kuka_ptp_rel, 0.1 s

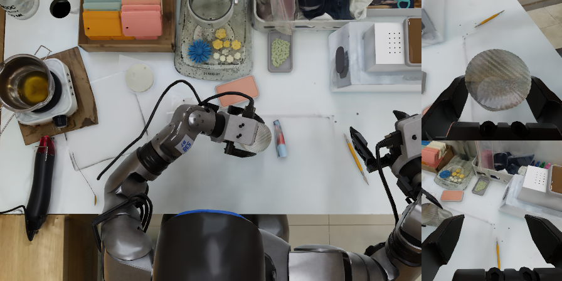R joints 0 -46 -53 -38 24 79 61, 229 -277 207, 74 31 -60, 36 -93 -4, 82. L joints -43 24 -40 -5 0 29 -62, 213 -74 79, -17 -79 -59, -97 25 -5, 65. Camera 149 -3 878, 7 3 -100, 1 -100 -3

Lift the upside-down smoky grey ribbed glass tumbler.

R: PTP_REL {A1 1.04, A2 -0.70, A3 -0.27, A4 0.46, A5 3.20, A6 -0.64, A7 -2.31}
L: PTP_REL {A1 2.14, A2 2.08, A3 -0.81, A4 -3.91, A5 3.87, A6 -3.99, A7 3.51}
L: GRIP(24.2)
